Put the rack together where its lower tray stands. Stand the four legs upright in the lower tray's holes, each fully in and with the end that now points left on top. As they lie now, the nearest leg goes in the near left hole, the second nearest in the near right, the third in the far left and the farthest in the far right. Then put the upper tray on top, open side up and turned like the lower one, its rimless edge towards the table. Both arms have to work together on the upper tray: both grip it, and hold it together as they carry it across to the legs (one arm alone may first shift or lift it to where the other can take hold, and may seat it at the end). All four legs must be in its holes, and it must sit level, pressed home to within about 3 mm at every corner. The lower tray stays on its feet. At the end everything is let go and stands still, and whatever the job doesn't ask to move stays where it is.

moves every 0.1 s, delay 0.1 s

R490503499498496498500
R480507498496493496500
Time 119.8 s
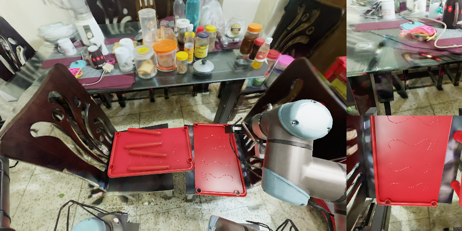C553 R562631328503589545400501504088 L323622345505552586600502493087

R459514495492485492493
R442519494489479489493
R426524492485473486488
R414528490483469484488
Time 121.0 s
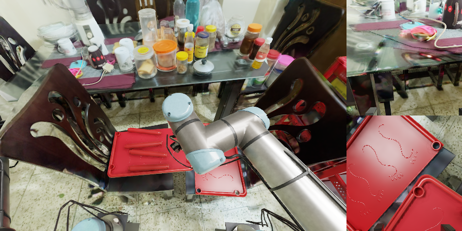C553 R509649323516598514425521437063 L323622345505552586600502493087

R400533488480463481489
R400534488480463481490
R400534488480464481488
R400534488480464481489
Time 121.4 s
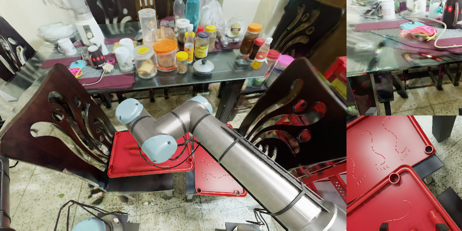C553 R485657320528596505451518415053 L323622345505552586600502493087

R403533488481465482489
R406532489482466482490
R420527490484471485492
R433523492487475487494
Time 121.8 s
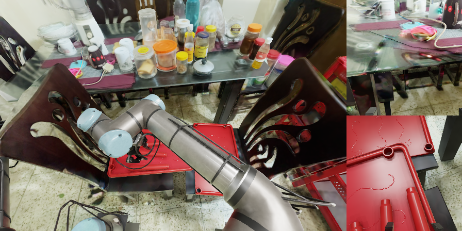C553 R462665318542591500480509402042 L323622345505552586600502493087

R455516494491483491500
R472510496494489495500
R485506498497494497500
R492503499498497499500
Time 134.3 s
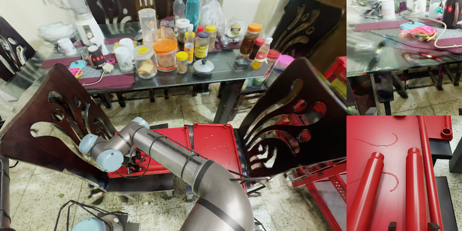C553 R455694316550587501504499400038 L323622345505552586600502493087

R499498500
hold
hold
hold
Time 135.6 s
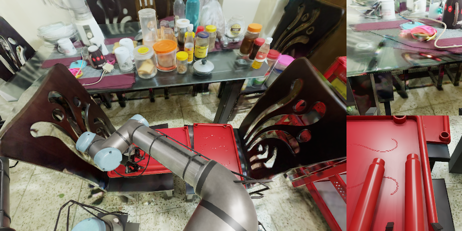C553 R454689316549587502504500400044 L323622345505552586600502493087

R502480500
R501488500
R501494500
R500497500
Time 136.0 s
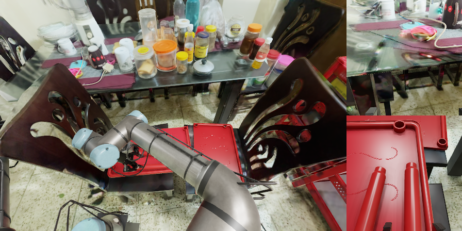C553 R455683316550587501503500400048 L323622345505552586600502493087

hold
hold
hold
hold
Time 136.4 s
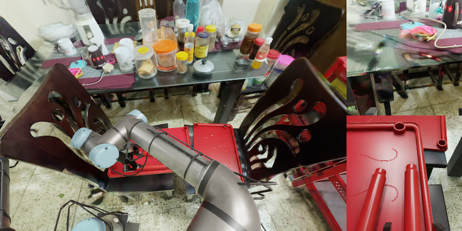C553 R455682316550586502504500400048 L323622345505552586600502493087

hold
R506509500500500501496
R512517499
R516528498500500500492
R518536498500500500492
R514536498500500500495
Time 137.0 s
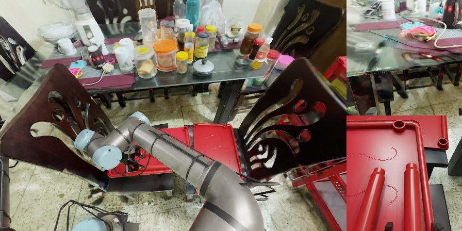C553 R457686316550587502504500400044 L323622345505552586600502493087

R510534498
R506525499
R504516499
R502510500
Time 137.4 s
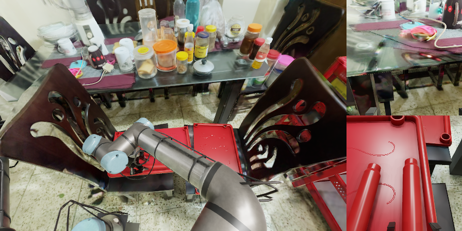C553 R459693315550587502504500400040 L323622345505552586600502493087

R502506500
R501504500
R501503500
R501502500
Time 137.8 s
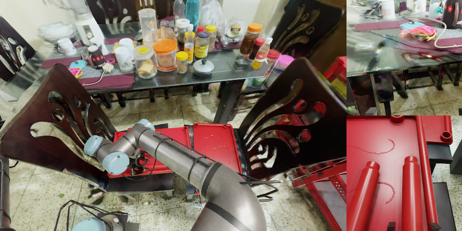C553 R460695315550587502504500400040 L323622345505552586600502493087

hold
hold
hold
hold
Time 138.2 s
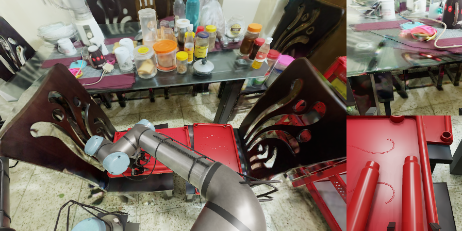C553 R460696315550587502504500400040 L323622345505552586600502493087

hold
R500500500
R500501500
R500502500
R500503500
R500503501
R499503502
R499502502
R499502503
R499501504
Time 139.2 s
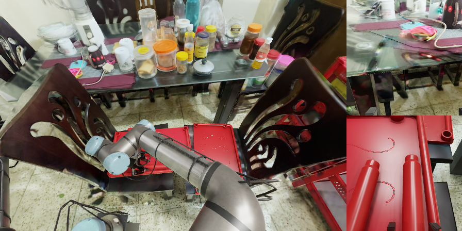C553 R460696315550587502504500400040 L323622345505552586600502493087

R499500505
R499500505
R499499504
R499499504
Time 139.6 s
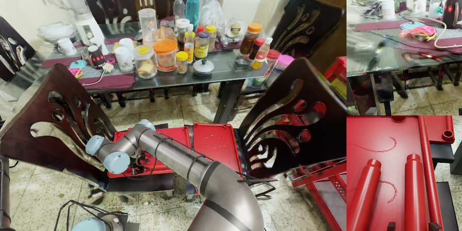C553 R460697316550587501504500400040 L323622345505552586600502493087

R499499504
R499499504
R500499505
R500500505
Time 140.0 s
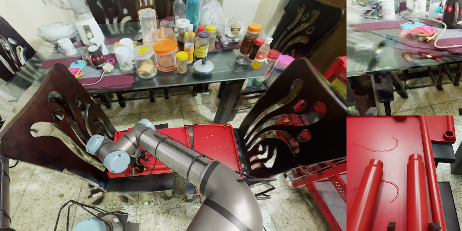C553 R460697317550587502504500400040 L323622345505552586600502493087

R500500505
R499500505
R499499504
R499500504
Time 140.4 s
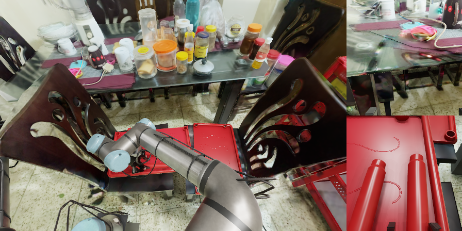C553 R460697318550587501504500400040 L323622345505552586600502493087

R499500504
R499501504
R499501504
R499501504
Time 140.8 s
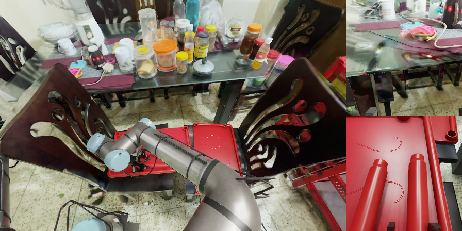C553 R460697318550587501504500400040 L323622345505552586600502493087

R499501504
R499502503
R499502502
R499503501
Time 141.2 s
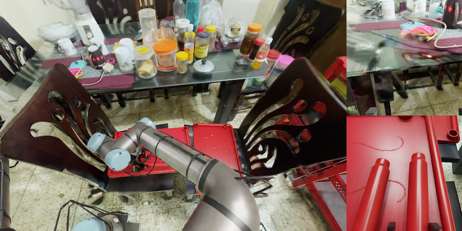C553 R460698319550587502504500400040 L323622345505552586600502493087

R499503501
R500503500
R500504500
R500504500
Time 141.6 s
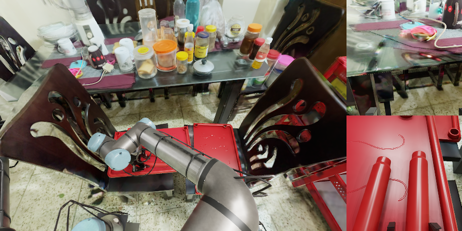C553 R460698320550587502504500400040 L323622345505552586600502493087

R500504500
R500504499
R500504499
R501504499
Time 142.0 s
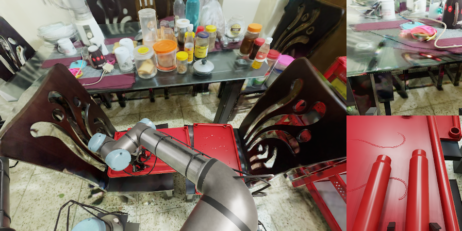C553 R459699320550587502504500400040 L323622345505552586600502493087

R501503499
R501502499
hold
hold
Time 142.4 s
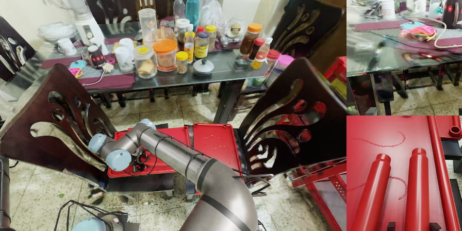C553 R460700320550587502504500400040 L323622345505552586600502493087

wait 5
R499499499500500500473
R499499498500500500473
R499498498500500500460
R499498498500500500460
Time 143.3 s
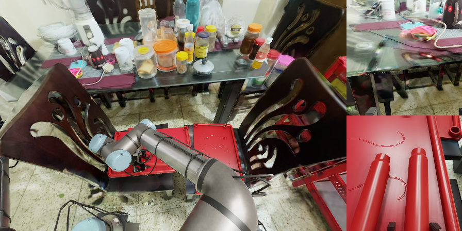C553 R460700319550587502504500400034 L323622345505552586600502493087

R500498499500500500472
R500498499500500500472
R500498500500500500472
hold
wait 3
